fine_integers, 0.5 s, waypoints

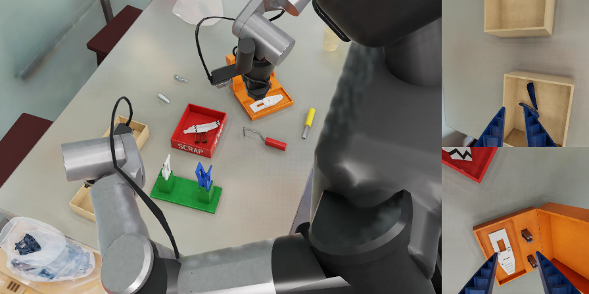R 302 -342 85, 13 -30 -94, 58 -75 32, 44. L 544 53 80, 43 -25 -86, -90 -5 -44, 20. Camera 85 414 937, 22 -53 -82, -92 -38 0
30169,-34154,8513,26648,8859,404,4407,54447,5343,7984,-20516,20627,-7563,2033

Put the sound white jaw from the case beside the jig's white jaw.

30836,-31965,5988,26066,11925,-6481,4366,54453,5348,7986,-20513,20635,-7558,2136
